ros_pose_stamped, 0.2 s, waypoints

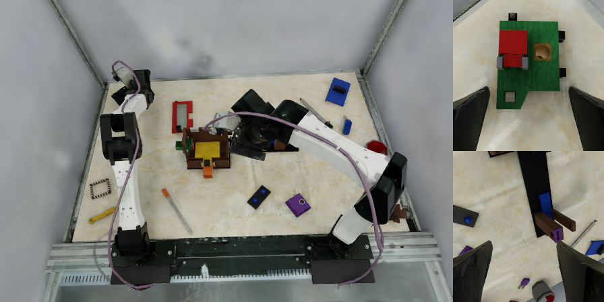R 269 -58 233, 43 28 -86, 89 -25 37, 75. L 617 418 35, 57 62 -54, 74 -67 3, 90. Camera -194 7 963, 51 2 -86, -2 -100 -4
right_pose: {position: {x: 0.2692, y: -0.0581, z: 0.2328}, orientation: {x: 0.744, y: 0.613, z: 0.266, w: 0.031}}
right_gripper: {position: 0.0749}
left_pose: {position: {x: 0.6165, y: 0.4182, z: 0.0348}, orientation: {x: -0.798, y: -0.363, z: -0.445, w: 0.186}}
left_gripper: {position: 0.0903}

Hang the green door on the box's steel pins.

right_pose: {position: {x: 0.2691, y: -0.0581, z: 0.2326}, orientation: {x: 0.744, y: 0.612, z: 0.266, w: 0.031}}
left_pose: {position: {x: 0.6224, y: 0.4255, z: 0.0359}, orientation: {x: -0.798, y: -0.356, z: -0.451, w: 0.182}}
left_gripper: {position: 0.0770}
